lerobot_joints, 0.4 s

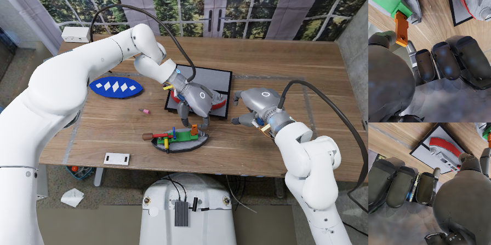R joints -70 -31 2 -154 -59 -17 63, 438 -167 252, 16 14 -98, -97 23 -12, 42, tips -71 -138 228, -69 -191 229, -31 -144 132, -12 -150 119, 3 -158 114. L joints -39 9 125 -48 30 -71 24, 433 -36 159, -13 12 -98, 7 -99 -13, 19, tips -64 150 219, -64 178 220, -29 146 128, -12 151 120, 5 160 111. Camera 121 -9 855, 42 1 -91, 0 -100 -2
{"right_j1.pos": -70.1, "right_j2.pos": -31.1, "right_j3.pos": 1.7, "right_j4.pos": -154.0, "right_j5.pos": -59.3, "right_j6.pos": -17.5, "right_j7.pos": 63.3, "right_grip.pos": 44, "right_thumb_x.pos": -70.6, "right_thumb_y.pos": -138.0, "right_thumb_z.pos": 228.1, "right_index_x.pos": -69.2, "right_index_y.pos": -191.2, "right_index_z.pos": 228.8, "right_middle_x.pos": -31.1, "right_middle_y.pos": -144.4, "right_middle_z.pos": 131.7, "right_ring_x.pos": -12.2, "right_ring_y.pos": -150.1, "right_ring_z.pos": 119.5, "right_little_x.pos": 2.7, "right_little_y.pos": -158.0, "right_little_z.pos": 114.4, "left_j1.pos": -39.1, "left_j2.pos": 8.6, "left_j3.pos": 125.2, "left_j4.pos": -48.1, "left_j5.pos": 30.3, "left_j6.pos": -71.1, "left_j7.pos": 24.1, "left_grip.pos": 20, "left_thumb_x.pos": -64.2, "left_thumb_y.pos": 150.2, "left_thumb_z.pos": 219.5, "left_index_x.pos": -63.6, "left_index_y.pos": 178.1, "left_index_z.pos": 220.4, "left_middle_x.pos": -29.2, "left_middle_y.pos": 145.9, "left_middle_z.pos": 128.5, "left_ring_x.pos": -11.6, "left_ring_y.pos": 151.3, "left_ring_z.pos": 120.4, "left_little_x.pos": 4.6, "left_little_y.pos": 160.3, "left_little_z.pos": 111.3}

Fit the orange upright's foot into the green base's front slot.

{"right_j1.pos": -70.1, "right_j2.pos": -31.1, "right_j3.pos": 1.7, "right_j4.pos": -154.0, "right_j5.pos": -59.3, "right_j6.pos": -17.5, "right_j7.pos": 63.3, "right_grip.pos": 47, "right_thumb_x.pos": -70.4, "right_thumb_y.pos": -138.3, "right_thumb_z.pos": 228.0, "right_index_x.pos": -69.0, "right_index_y.pos": -190.8, "right_index_z.pos": 228.8, "right_middle_x.pos": -31.1, "right_middle_y.pos": -144.4, "right_middle_z.pos": 131.6, "right_ring_x.pos": -12.2, "right_ring_y.pos": -150.1, "right_ring_z.pos": 119.6, "right_little_x.pos": 2.7, "right_little_y.pos": -158.0, "right_little_z.pos": 114.4, "left_j1.pos": -38.9, "left_j2.pos": 6.8, "left_j3.pos": 127.5, "left_j4.pos": -46.4, "left_j5.pos": 31.4, "left_j6.pos": -70.9, "left_j7.pos": 26.9, "left_grip.pos": 0, "left_thumb_x.pos": -64.2, "left_thumb_y.pos": 150.2, "left_thumb_z.pos": 219.5, "left_index_x.pos": -63.6, "left_index_y.pos": 178.1, "left_index_z.pos": 220.4, "left_middle_x.pos": -29.2, "left_middle_y.pos": 145.9, "left_middle_z.pos": 128.5, "left_ring_x.pos": -11.5, "left_ring_y.pos": 151.3, "left_ring_z.pos": 120.5, "left_little_x.pos": 4.6, "left_little_y.pos": 160.3, "left_little_z.pos": 111.3}
